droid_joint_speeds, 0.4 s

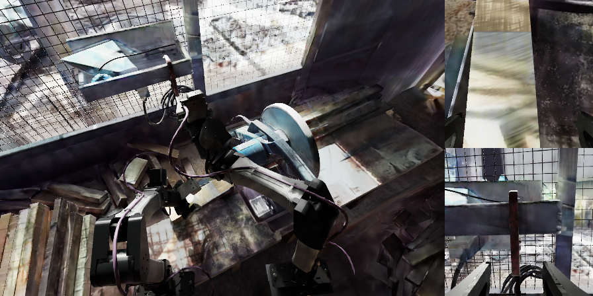R joints 46 100 85 34 24 -8, 419 110 466, 89 34 29, 36 -93 0, 40. L joints 1 84 39 -25 40 56, 280 128 77, 28 -64 -72, -90 -44 5, 88. Camera -106 30 875, 62 -3 -78, -7 -100 -2

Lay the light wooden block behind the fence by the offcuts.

[0.02, -0.10, -0.09, -0.08, 0.03, 0.01, 0.55, -0.03, 0.04, -0.02, 0.07, -0.02, -0.03, 0.00]
